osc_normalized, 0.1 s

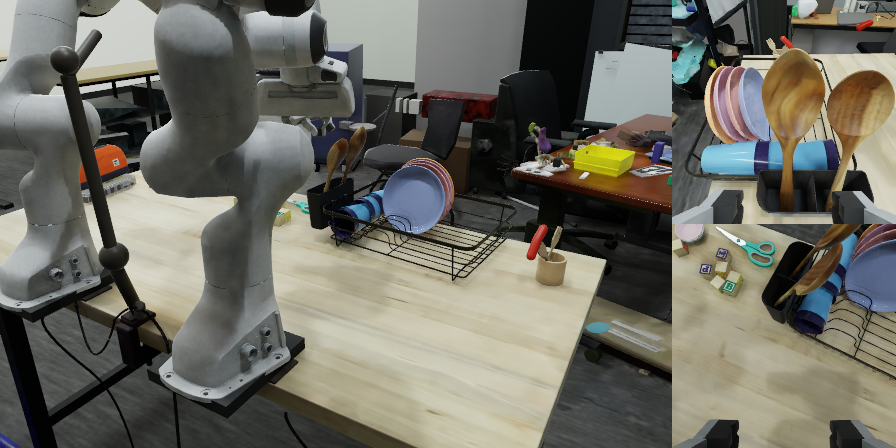R 335 -162 321, 16 6 -99, 37 -93 1, 48. L 575 -45 260, -7 -68 -73, -100 8 2, 48. Camera -598 -808 593, 78 48 -39, 52 -85 -1

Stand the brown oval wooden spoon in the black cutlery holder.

[0.000, 0.000, 0.000, 0.000, 0.000, 0.000, -0.25, 0.000, 0.000, 0.000, 0.000, 0.000, 0.000, -0.24]
